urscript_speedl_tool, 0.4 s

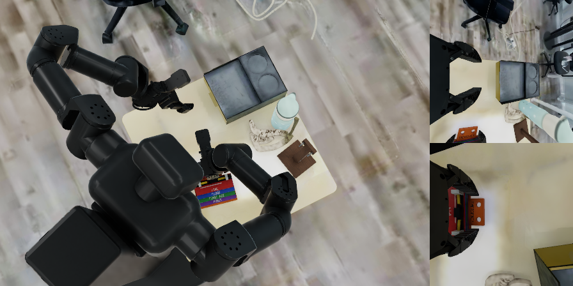R -16 1975 284, 1 100 0, 97 -1 24, 93. L -106 1848 547, 46 86 23, 44 0 -90, 75. Camera 1981, 0 98 20, 100 0 0

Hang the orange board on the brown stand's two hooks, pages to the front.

speedl(in_tool([0.000, 0.001, 0.001, 0.01, 0.02, 0.00]), a=5) # right
rq_move(47) # right
speedl(in_tool([0.000, 0.000, 0.000, 0.00, 0.00, 0.00]), a=5) # left
rq_move(71) # left
